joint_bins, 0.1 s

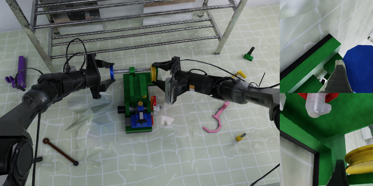R joints 12 126 -69 -58 -46 -32, 489 -53 69, 60 73 -32, 50 -3 87, 58. L joints -6 122 -80 -86 38 -12, 508 103 77, 50 -67 -55, 71 -4 70, 52. Camera 92 59 676, 47 -7 -88, -14 -99 0

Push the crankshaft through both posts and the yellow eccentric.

128 128 128 128 128 128 43 127 128 128 128 127 128 27
